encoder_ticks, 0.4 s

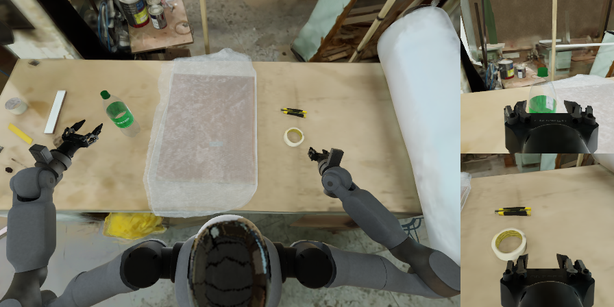R joints -139 5 89 128 110 -21 46, 474 -409 102, 73 -12 -68, -19 -98 -2, 55. L joints 140 -27 -113 -104 -75 28 26, 487 535 293, 93 -21 -31, -22 -98 0, 73. Camera 18 4 1076, 40 -1 -92, 1 -100 1
461,2107,3065,3501,3304,1805,2570,55,3638,1743,762,862,1189,2368,2343,73

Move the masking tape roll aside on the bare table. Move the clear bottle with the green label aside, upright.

443,1941,3047,3478,3408,1940,2702,47,3651,1785,755,852,1139,2351,2255,71
